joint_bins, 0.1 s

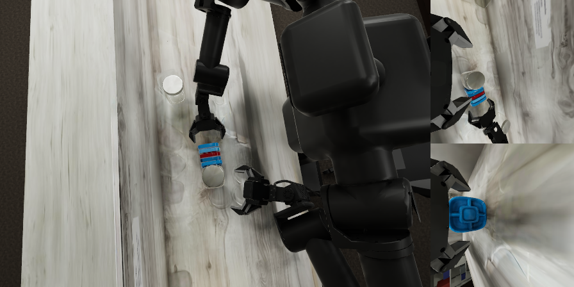R joints -47 -46 97 -103 148 -14 -20, 287 -29 51, -3 71 -70, -100 -3 2, 107. L joints 40 79 -26 -159 57 9 61, 231 172 251, 75 -18 -64, -23 -97 -1, 107. Camera 286 166 1024, -3 -19 -98, -99 12 0

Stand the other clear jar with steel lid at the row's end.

130 122 124 127 115 130 126 255 128 128 128 128 128 128 128 255
